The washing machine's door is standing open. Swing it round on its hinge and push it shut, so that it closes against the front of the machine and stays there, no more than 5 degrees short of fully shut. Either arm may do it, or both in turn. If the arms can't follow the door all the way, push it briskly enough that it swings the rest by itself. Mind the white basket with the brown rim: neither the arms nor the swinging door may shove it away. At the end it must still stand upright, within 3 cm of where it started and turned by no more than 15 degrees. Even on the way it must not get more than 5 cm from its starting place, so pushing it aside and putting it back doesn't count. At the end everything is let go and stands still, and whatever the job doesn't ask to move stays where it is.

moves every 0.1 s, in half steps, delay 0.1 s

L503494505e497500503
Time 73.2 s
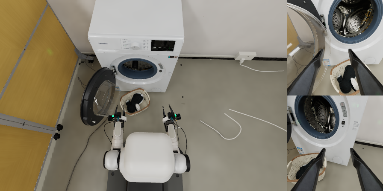C569 R542753324482506598598493519041e548744237 L458753324501506600600509499042e457742242

L510478517506504502500e490498516
L518454534513508505500e479494532
L525434546516512508500e472488544
L532420552515514512500e465480557
L533412550517512515500e457470563
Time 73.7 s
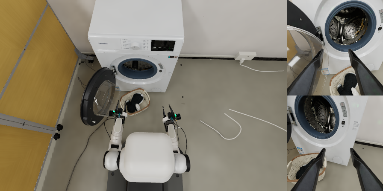C569 R542753324482506598598493519041e548744237 L462742331507498600599514493042e453739249

L529410547518510517500e454460567
L520412542515508522500e452448564
L507418535512502526500e451438560
L490424530510496525500e452432551
L473432526506490526500e452426541
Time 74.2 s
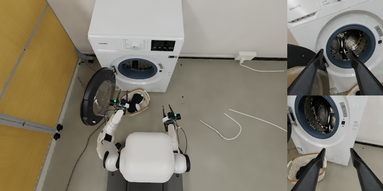C569 R542753324482506598598493519041e548744237 L467722341514488598595530490042e441729264

L453438521504482526500e455424530
L440444515503476521500e460428519
L432450509502472517500e465434509
L431456505503474513500e471442501
L436462500504476509500e476454496
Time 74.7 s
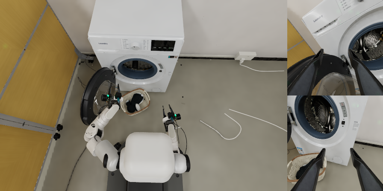C569 R542753324482506598598493519041e548744237 L453706346497487599586550509042e430709271

L447472497502480507500e483466494
L468484498499488504500e491480496
L488494499e496494499
hold
hold
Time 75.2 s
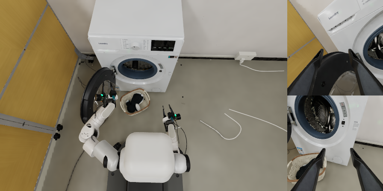C569 R542753324482506598598493519041e548744237 L444701346486486598582553519042e426703270

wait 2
L491498502501496498500e500500500
L465490507498486491500e500498500
L429482511492472481500e501496502
L402478510489462472500e501494504
L380482502485454461500e503492505
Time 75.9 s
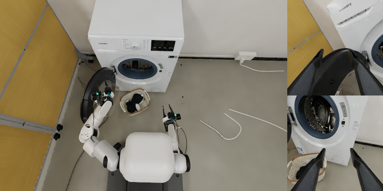C569 R542753324482506598598493519041e548744237 L433699348470492595583546530042e426702270

L369492487483450448500e503490505
L369506470481450437500e501490504
L383526457480456427500e501490504
L406546449480462418500e501490502
L434560446481470413500e501490502
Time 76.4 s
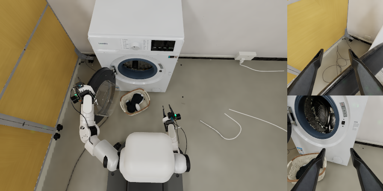C569 R542753324482506598598493519041e548744237 L402700342440531574580513559042e427700271

L466566448484480411500e499492502
L493564455489488415500e500492500
L511556464493494424500e500494500
L523544475494498436500e501494502
L525530484496502451500e501494502
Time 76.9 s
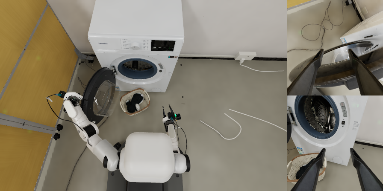C569 R542753324482506598598493519041e548744237 L394718328478580556557464574042e426698271

L517514492501502471500e500498500
L507504498501500490500e500502500
hold
hold
hold
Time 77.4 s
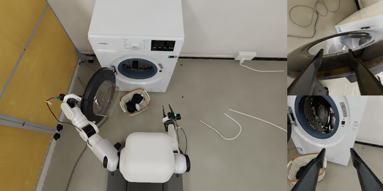C569 R542753324482506598598493519041e548744237 L396721326493583555550455574042e427697271

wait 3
L507500506502504501500e501502502
L522498518506514502500e508504508
L544496536512528503500e518506517
L569496551515540504500e529508524
L590494560519546505500e536510528
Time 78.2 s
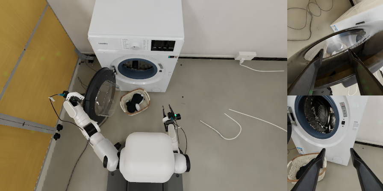C569 R542753324482506598598493519041e548744237 L403720332500580561561452563041e429698274

L604492562524552504500e544512530
L617490557526556505500e550510531
L625490551526556503500e555510529
L500500500500500500500
L500500500500500500500
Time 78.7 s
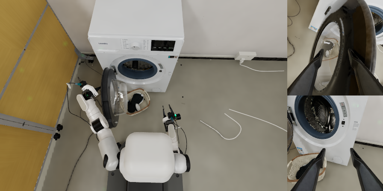C569 R542753324482506598598493519041e548744237 L425719344522569569581448527041e439700280

L505494505509510506500
L517500506504508501500
hold
hold
hold
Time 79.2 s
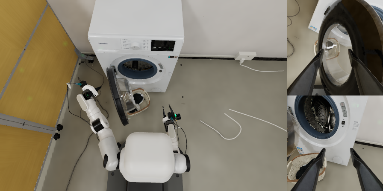C569 R542753324482506598598493519041e548744237 L425718344523568569582448524041e439700280

hold
L509500504502504501500
L523500508504510501500
L530498510506512502500
L529500509506512502500
L523502508504510501500
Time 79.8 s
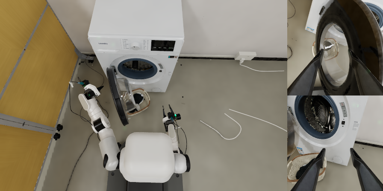C569 R542753324482506598598493519041e548744237 L429718345527566570584448517041e441701281

L525500508504510501500
L529498509504512501500
L530498510506512502500
L521498506504508499500
L521500506504508499500
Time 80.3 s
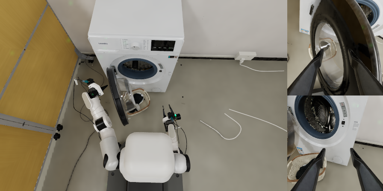C569 R542753324482506598598493519041e548744237 L436718347533564570585448507041e443701282

L527500507504512501500
L523500506504510501500
L523498506504508501500
L530500506506510500500
L528500505506512500500
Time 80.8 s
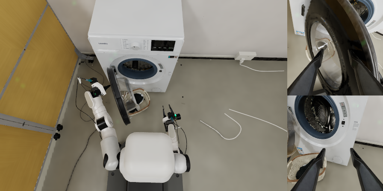C569 R542753324482506598598493519041e548744237 L441718349539561569586448498041e445701283

L528502503504512501500
L530498506504510501500
L534500505504512499500
L530500504506512500500
L520500503504508501500
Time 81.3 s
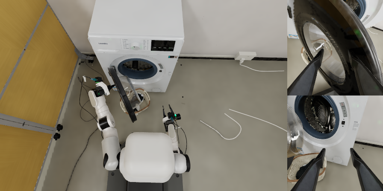C569 R542753324482506598598493519041e548744237 L448718350546558567585449487041e447702283

L518500503502506501500
L522498504504508499500
L524498502504508499500
L522500502504508501500
L518502501502508501500
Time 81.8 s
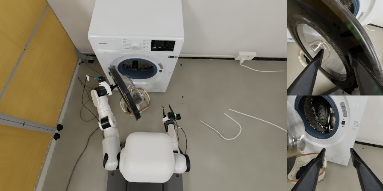C569 R542753324482506598598493519041e548744237 L453718350550556566584449480041e449703284

L518500501502506499500e496500499
L516498502502504499500e496502499
L510504501501504502500
L508500502
L510500501502504501500
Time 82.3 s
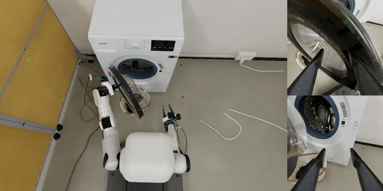C569 R542753324482506598598493519041e548744237 L457718350553555565582449475041e449703284

L512500501
L512500501502504501500
L510500501
L508500500502504501500
L510500501
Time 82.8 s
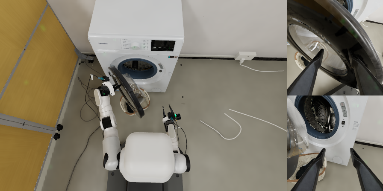C569 R542753324482506598598493519041e548744237 L458718350555554564582450472041e450704284

L510500501502504501500
L510500501
L510500501
L510500501501504498500
L510500501
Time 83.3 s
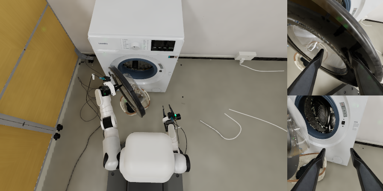C569 R542753324482506598598493519041e548744237 L461718350556553563581450469041e451704284

L508498502502502501500
L508498502
L506498502
hold
hold
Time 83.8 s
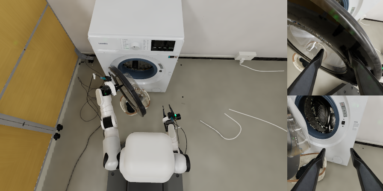C569 R542753324482506598598493519041e548744237 L462718350557553562581450468041e450704284

hold
L472506495497496503500e488502497
L408520482489484510500e460502488
L358530467484474514500e440500478
L382522467486478513500e451500481
L449510483492492506500e480498491
L489502495
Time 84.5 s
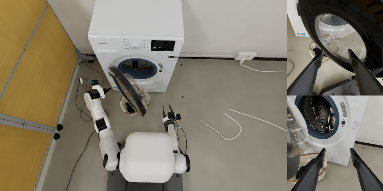C569 R542753324482506598598493519041e548744237 L439722345544563564588455484041e442703281

hold
hold
hold
R479476509504490499500e504498509
R421418527517460496500e514494535
R357358527534428488500e523486564
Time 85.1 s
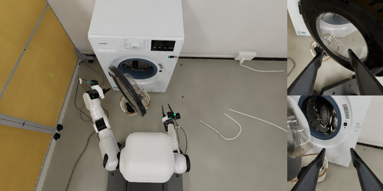C569 R538749326474504596596492526041e549743239 L439722345544564564588455484041e441703281

R324334494542410474500e529476578
R329354449541410463500e529466578
R368398428535426460500e525466564
R421448444524454471500e516474541
R473480478511482488500e508488517
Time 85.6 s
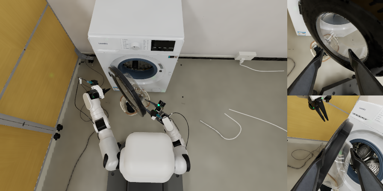C569 R499716318416495554550456574041e555737256 L439722345544564564588455484041e441703281

R495496497
hold
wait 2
R494500500501498498500e499498504
R477502500500494494500e496492515
R455506497502486486500e490482530
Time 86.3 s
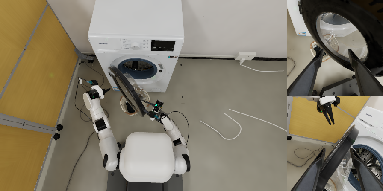C569 R497715316413497550545451575041e556735258 L439722345544564564588455484041e441703281

R437508496503480480500e487472544
R427514495506478470500e482462553
R426520497510478463500e479452557
R435526502513480456500e477442556
R450530510517484451500e476436552
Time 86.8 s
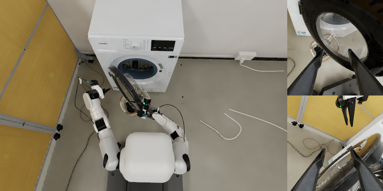C569 R479720316408520533515440578041e551725270 L439722345544564564588455484041e441703281

R468530521520490447500e476430545
R487528534524496446500e478428538
R505518545528502449500e478430529
R516506550526506455500e480436520
R520496549524508463500e484446514
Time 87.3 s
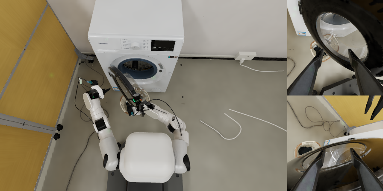C569 R475727324424554537480427565041e546708280 L439722345544564564588455484041e441703281

R521490540520508472500e488460507
R514490524512506485500e493476504
R506496510506502493500e498490501
hold
hold
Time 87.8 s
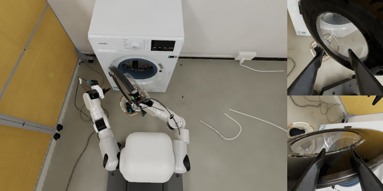C569 R478726331436561548470424557041e544701282 L439722345544564564588455484041e441703281

hold
hold
R532496543505524505500e504510499
R624496629517582515500e514530495
R723518669519628515500e523544490
R718536616508608508500e523536491
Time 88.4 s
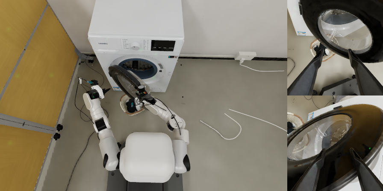C569 R487724343447553566489418557041e544703282 L439722345544564564588455484041e441703281

R600526536499546504500e512516495
R517508505499508502500
hold
hold
hold
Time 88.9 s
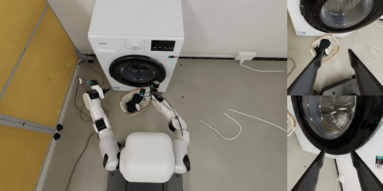C569 R514728358482549585518416552041e547708281 L439722345544564564588455484041e441703281

hold
hold
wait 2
R502514492492496506500e511506497
R508542471475484526500e536522489
R513560441460472552500e565538473
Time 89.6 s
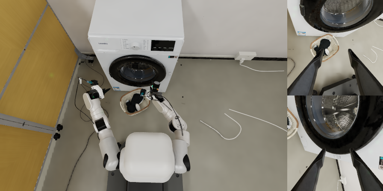C569 R514730357480551584519418554041e548708281 L439722345544564564588455484041e441703281

R523548419456468567500e583544460
R529518411463466569500e581540449
R531492421476472560500e568528452
R524486448486484538500e542514465
R511494480496494514500e516504486
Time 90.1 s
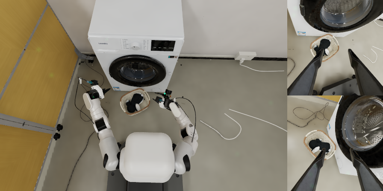C569 R520737336428547551534459585041e567717270 L439722345544564564588455484041e441703281

R501498496
hold
hold
hold
hold
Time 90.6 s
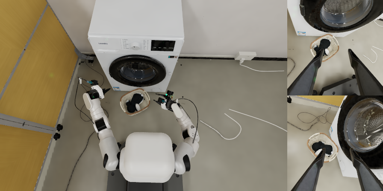C569 R521736335426544550534460585041e568718269 L439722345544564564588455484041e441703281

hold
hold
hold
hold
hold
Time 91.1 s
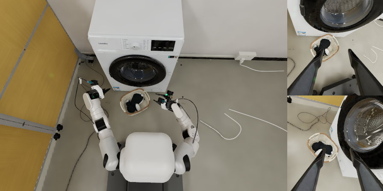C569 R521736335426544550534460585041e569718269 L439722345544564564588455484041e441703281

hold
hold
hold
hold
